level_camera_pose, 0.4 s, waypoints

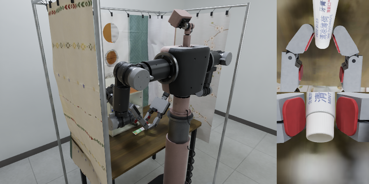R 70 749 1221, -52 75 -42, -63 0 77, 23. L 21 701 1180, 42 84 35, -65 1 76, 106. Camera 805, 0 34 94, 100 0 0
R518687555448575458437500577023 L505675545542584535435501576106

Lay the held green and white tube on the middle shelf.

R528659560459587474450502586024
